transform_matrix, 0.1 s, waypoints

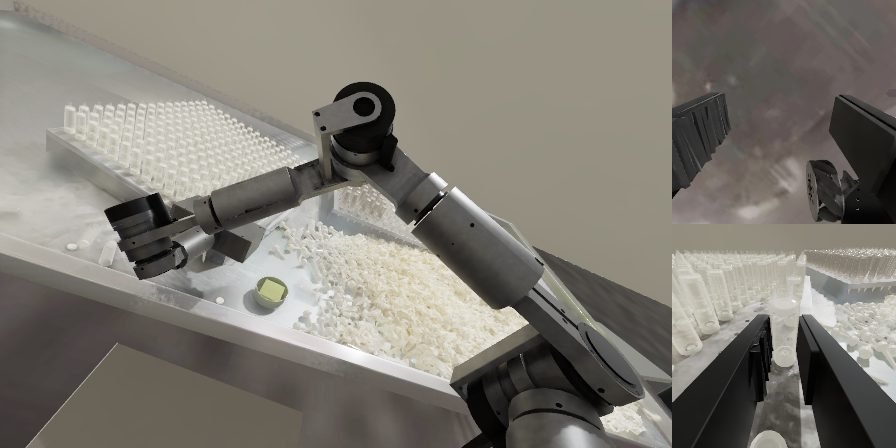R 798 -377 84, 59 -77 -23, -79 -61 0, 17. L 447 445 -427, 31 0 -95, -3 -100 -1, 72. Base. Head -46 41. Camera 322 -22 478, 50 -72 -49, -59 -69 41
right matrix: 0.141 -0.795 0.590 0.798 -0.185 -0.607 -0.773 -0.377 0.973 0.000 -0.232 0.084; gripper: 0.017
left matrix: 0.951 -0.030 0.309 0.447 -0.031 -1.000 0.000 0.445 0.309 -0.010 -0.951 -0.427; gripper: 0.072
base: 0.000 0.000 0.000
head: -0.802 0.715

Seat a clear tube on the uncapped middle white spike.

right matrix: 0.187 -0.794 0.578 0.799 -0.251 -0.608 -0.754 -0.379 0.950 -0.004 -0.313 0.083; gripper: 0.010
left matrix: 0.951 -0.029 0.309 0.448 -0.031 -1.000 0.001 0.444 0.308 -0.010 -0.951 -0.427
base: 0.000 0.000 0.001
head: -0.799 0.714
